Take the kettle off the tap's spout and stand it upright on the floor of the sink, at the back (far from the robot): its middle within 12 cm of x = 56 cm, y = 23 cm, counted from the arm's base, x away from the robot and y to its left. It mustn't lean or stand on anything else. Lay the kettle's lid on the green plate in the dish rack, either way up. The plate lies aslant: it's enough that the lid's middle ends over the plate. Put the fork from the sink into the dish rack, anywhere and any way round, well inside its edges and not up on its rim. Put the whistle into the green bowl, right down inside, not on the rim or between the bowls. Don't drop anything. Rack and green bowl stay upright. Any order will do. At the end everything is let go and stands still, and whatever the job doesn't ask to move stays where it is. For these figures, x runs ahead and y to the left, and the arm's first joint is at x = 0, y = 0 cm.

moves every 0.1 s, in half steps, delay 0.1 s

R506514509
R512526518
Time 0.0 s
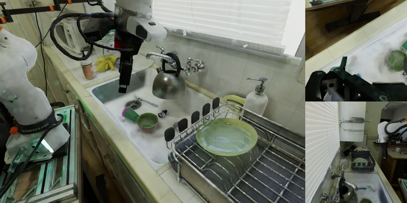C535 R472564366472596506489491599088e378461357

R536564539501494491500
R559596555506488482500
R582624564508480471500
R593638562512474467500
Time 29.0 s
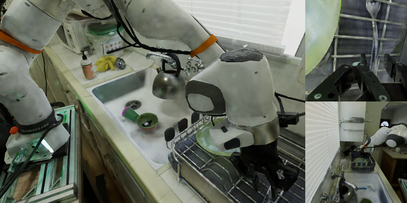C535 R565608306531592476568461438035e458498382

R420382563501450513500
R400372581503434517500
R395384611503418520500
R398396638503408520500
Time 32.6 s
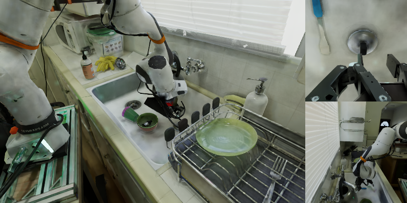C535 R520643421523594523430500571044e450492390

R520516500
R516514499
R510510500
R503504502
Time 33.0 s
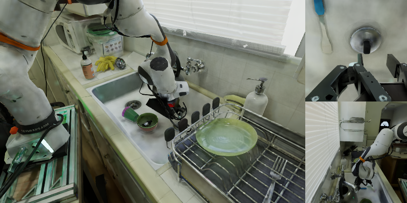C535 R522645421524594524431500572044e452494389

hold
R498496503
R497496500
R498496499
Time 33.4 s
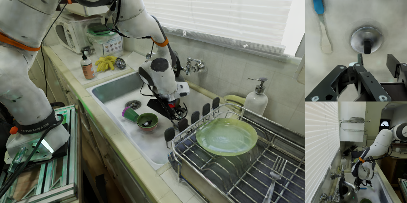C535 R523645422524594524431500572044e453495389

R497496498
R497496498
R497496498
R497496498
R497496498
R503508500
R508520503
R514536508502500501500
R521550512502498501500
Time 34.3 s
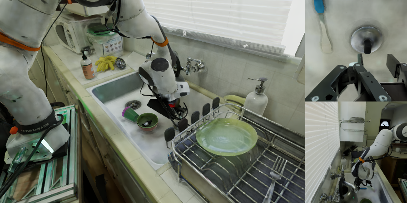C535 R523646422524594524430500572044e454495390

R525562516
R526568519
R528570520
R528568520
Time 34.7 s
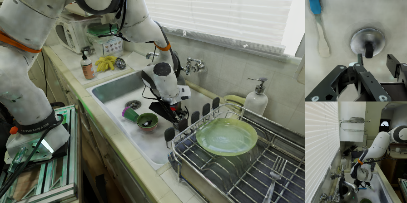C535 R524652423523594524430499571044e456500390

R525554516
R521542512
R517530510
R516522509
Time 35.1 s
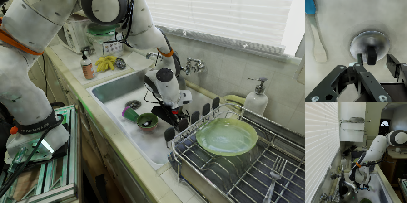C535 R526658424523594524430499571044e460506391

R514518508
R513516507
R509516504500496497460
R508514506500496497460
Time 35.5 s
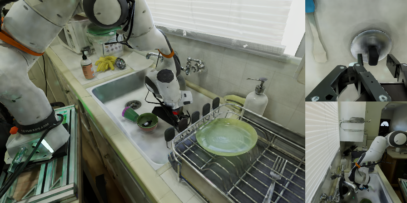C535 R527659425523594524430499571043e460507391

R506514505500496497460
R506514505500498497469
R506514505500498500480
R505514504500500500485
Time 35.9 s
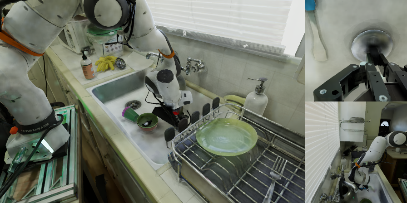C535 R528659425524594524429500570015e461508390

R503514502500500500485
R500514500500500500485
R497514500
R496514499
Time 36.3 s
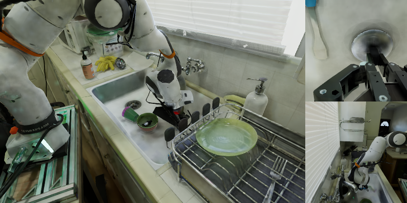C535 R529659425525594525429500570015e461508390

R496514499
R496514499
R496514499
R496514499
R496514499
R496514499
R496514499
R495496496
R495480494
R491440481
R487400471
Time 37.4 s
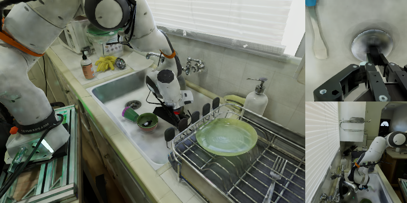C535 R529659425525594524429501570015e460507390

R478352455
R465314445
R451292435499492504490
R437286427498484506490
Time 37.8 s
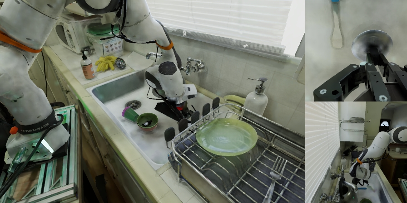C535 R532645419527594523428504569015e454497391

R426292422489466505490
R417300420485452504490
R417308417480438500490
R418316416480432498490
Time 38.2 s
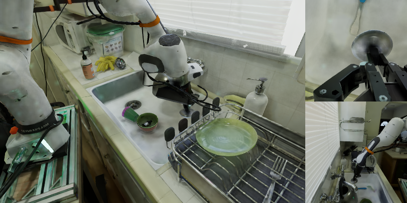C535 R532618408525595520415512552015e437478386

R430324410481432496490
R439330407483432493490
R458340398489448495490
R474348392494462498490
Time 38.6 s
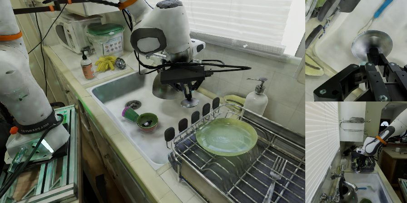C535 R530593394524596516404521518015e420466374

R500368384499480502490
R523384379500490503490
R551408374502494504490
R570430373501496506490
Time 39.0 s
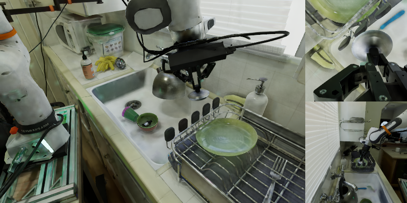C535 R534573376526595517403525507015e411462365

R569468384501498508490
R567502398501500508490
R546550427501500508490
R525582452501500508490
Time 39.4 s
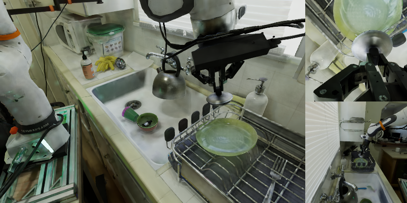C535 R545567358526595517403525506015e418464365

R504606471503500507490
R495614479
R498606482
R499596484
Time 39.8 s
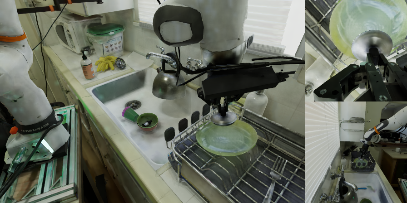C535 R548582353523596516403522505015e429469368

R499578487
R503560490
R502536494
R504520495
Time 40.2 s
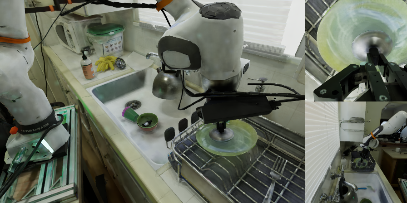C535 R548596350522596516402522505015e436473369

R503506500
R500500500
hold
R497500500
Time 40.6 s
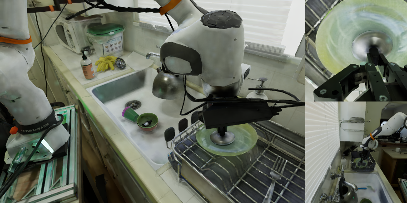C535 R549598350523596516403522504015e438475369

R497500500
R496500499
R494500501
R494500501
R494500501
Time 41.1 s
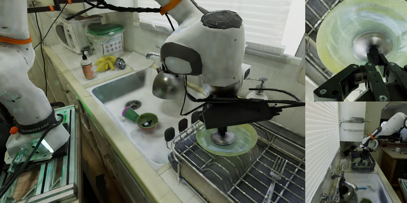C535 R550598350523596517403522505015e439475369

R493500500
R493500500
R492502501
R492502501
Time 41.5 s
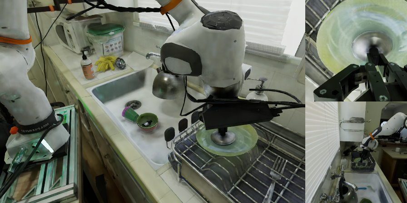C535 R550598350523596517403523506015e439475369

R492500501
R492500501
R492500501
R492500501
R493504500
R496508499
R496508499500500500522
R496508499499500502522
R496508499499500502522
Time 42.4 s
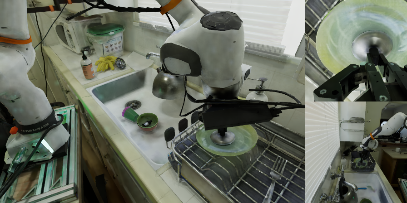C535 R549599350523596518403522506019e438475369

R503502500500500500513
R507474500
R506450499
R506412519
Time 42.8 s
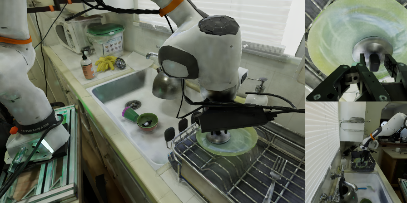C535 R547600350522596518402521506037e438475369

R502380538
R500368582502496501500
R496368618505494504500
R485392650508486506500
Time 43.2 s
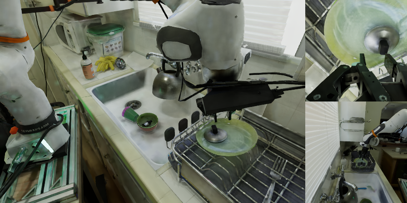C535 R549587356524595518403524504037e432471368

R477418666507482507500
R466446673509476509500
R458466674507474510500
R447476672509470511505
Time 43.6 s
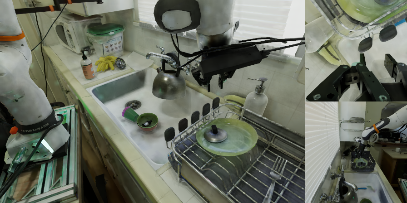C535 R547576381521595525403523493037e425467370

R440478669509470511505
R435474668509468511507
R431470670512468511500
R429468670512470511500
